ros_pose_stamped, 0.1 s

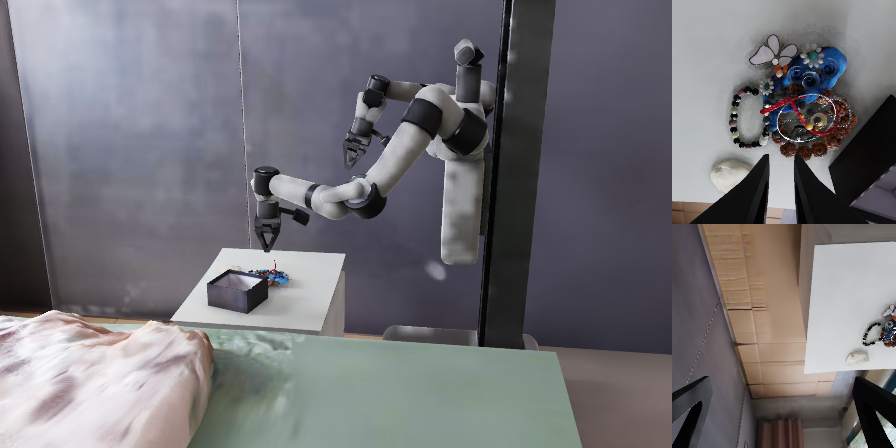R 304 -191 271, 31 3 -95, 0 100 3, 90. L 493 68 98, 5 1 -100, -16 99 0, 15. Camera 35 1853 833, 14 -93 -34, -99 -15 0
right_pose: {position: {x: 0.3044, y: -0.1912, z: 0.2707}, orientation: {x: 0.004, y: 0.988, z: 0.015, w: 0.157}}
right_gripper: {position: 0.0896}
left_pose: {position: {x: 0.4933, y: 0.0685, z: 0.0980}, orientation: {x: -0.082, y: 0.996, z: 0.004, w: 0.025}}
left_gripper: {position: 0.0152}

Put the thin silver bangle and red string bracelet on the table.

right_gripper: {position: 0.0894}
left_pose: {position: {x: 0.5014, y: 0.0612, z: 0.0828}, orientation: {x: -0.079, y: 0.997, z: 0.001, w: 0.026}}
left_gripper: {position: 0.0136}
